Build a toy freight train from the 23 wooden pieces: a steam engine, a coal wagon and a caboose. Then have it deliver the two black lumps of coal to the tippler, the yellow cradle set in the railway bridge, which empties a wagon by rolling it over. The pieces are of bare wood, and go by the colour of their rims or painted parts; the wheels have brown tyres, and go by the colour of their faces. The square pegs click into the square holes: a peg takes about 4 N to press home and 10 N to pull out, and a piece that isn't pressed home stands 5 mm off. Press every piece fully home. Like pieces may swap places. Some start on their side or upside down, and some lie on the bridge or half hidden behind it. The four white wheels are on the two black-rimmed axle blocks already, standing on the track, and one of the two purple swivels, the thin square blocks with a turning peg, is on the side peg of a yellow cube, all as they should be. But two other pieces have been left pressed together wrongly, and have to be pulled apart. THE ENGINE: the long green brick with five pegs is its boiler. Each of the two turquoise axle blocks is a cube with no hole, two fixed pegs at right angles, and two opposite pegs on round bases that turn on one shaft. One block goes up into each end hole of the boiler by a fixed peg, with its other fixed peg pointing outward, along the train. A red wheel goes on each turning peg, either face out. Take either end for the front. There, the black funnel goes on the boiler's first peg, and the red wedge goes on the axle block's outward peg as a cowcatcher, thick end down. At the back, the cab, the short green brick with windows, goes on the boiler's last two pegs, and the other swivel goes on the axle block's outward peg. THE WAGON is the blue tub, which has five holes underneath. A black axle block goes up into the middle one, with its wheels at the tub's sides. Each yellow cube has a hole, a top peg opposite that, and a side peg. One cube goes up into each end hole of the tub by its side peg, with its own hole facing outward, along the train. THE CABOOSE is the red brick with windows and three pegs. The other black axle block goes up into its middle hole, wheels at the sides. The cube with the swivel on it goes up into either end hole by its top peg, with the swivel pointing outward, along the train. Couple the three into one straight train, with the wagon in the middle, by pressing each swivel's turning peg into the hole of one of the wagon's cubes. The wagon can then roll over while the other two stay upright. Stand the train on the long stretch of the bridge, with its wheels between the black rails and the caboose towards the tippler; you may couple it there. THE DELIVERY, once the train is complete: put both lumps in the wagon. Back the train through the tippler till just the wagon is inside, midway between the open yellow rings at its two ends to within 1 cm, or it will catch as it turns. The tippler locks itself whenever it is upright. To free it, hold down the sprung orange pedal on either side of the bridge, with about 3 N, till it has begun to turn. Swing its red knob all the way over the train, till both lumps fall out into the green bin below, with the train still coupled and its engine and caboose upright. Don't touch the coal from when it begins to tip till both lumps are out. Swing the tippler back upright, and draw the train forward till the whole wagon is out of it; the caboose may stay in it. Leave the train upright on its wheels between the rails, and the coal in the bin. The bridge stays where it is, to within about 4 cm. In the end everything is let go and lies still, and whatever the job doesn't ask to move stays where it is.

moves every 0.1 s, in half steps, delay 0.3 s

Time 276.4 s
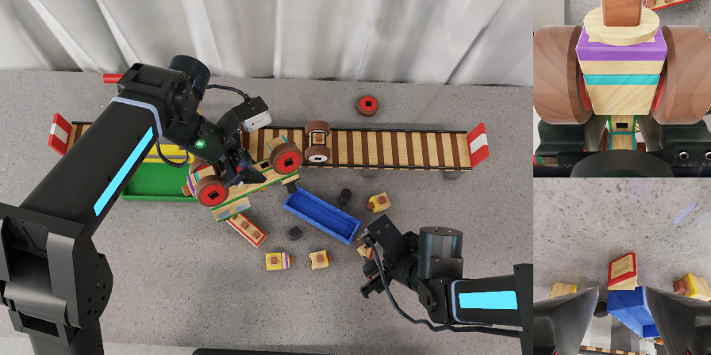C571 R553700282471586541419501441047 L496656305567571481466553578031

R492526512
R492524512
R493518514
R495514512
R492514509
R494514508
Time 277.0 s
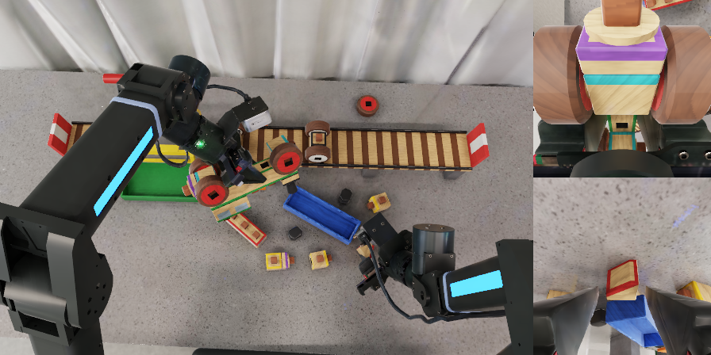C571 R552705283471587539419500441047 L496656305567571481466553578031

R494510505
R495510507
R494512505
R495510504
